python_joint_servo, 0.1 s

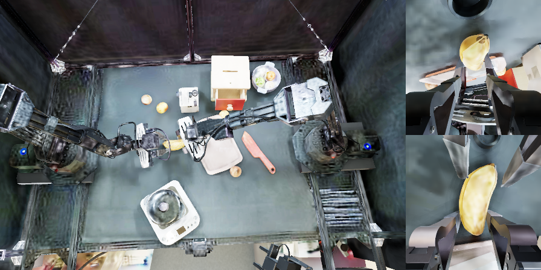R joints -2 29 5 -14 36 166, 44 52 24, 15 33 -93, 91 33 26, 33. L joints -7 -1 62 -45 -29 41, 25 106 67, 22 -77 -60, 97 12 21, 28. Camera -284 -14 951, 36 -1 -93, -5 -100 0
right.servo_j([-0.042, 0.506, 0.079, -0.239, 0.628, 2.903])
right.gripper.move(0.033)
left.servo_j([-0.127, -0.017, 1.075, -0.792, -0.501, 0.723])
left.gripper.move(0.028)

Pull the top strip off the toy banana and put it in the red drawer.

right.gripper.move(0.024)
left.servo_j([-0.069, 0.072, 1.023, -0.618, -0.504, 0.609])
left.gripper.move(0.027)
